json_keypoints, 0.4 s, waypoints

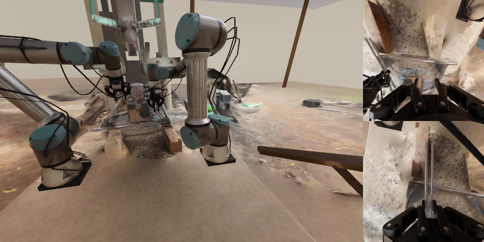R 406 -76 175, 0 0 -100, -24 97 0, 25. L 298 138 299, 48 7 -87, -14 99 0, 53. Camera -621 -60 501, 91 -18 -38, -20 -98 -1
{"right": {"points": [405.8, -76.6, 294.6, 411.2, -98.4, 174.6, 400.5, -54.3, 174.7]}, "left": {"points": [239.8, 129.3, 403.7, 292.7, 173.8, 299.1, 303.2, 101.8, 299.1]}}

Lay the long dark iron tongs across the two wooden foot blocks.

{"right": {"points": [390.3, 21.6, 298.1, 392.5, 12.1, 178.0, 388.3, 31.7, 178.1]}, "left": {"points": [206.0, 3.8, 342.4, 257.6, 51.4, 238.6, 271.9, -19.4, 238.3]}}
